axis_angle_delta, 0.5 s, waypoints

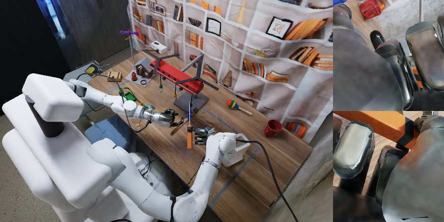R 454 -212 217, -42 85 -33, -48 10 87, 14, tips -39 -150 239, -39 -172 240, -18 -139 143, 9 -133 147, 29 -139 138. L 493 -102 191, 97 -12 -23, -7 -98 19, 33, tips -14 153 233, -15 193 232, 1 151 133, 23 148 131, 42 154 122. Camera -56 -562 1185, 42 43 -80, 72 -70 0

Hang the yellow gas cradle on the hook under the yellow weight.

right rotation: -0.86 -0.29 -0.41 0.1; gripper: 0.0; thumb: 0.0 0.0 0.0; index: 0.0 0.0 0.0; ring: 0.0 0.0 0.0
left position: -9.5 14.4 -4.3; rotation: -0.64 -0.21 -0.74 25.4; gripper: 3.6; thumb: 0.0 0.0 0.0; index: 0.0 0.0 0.0
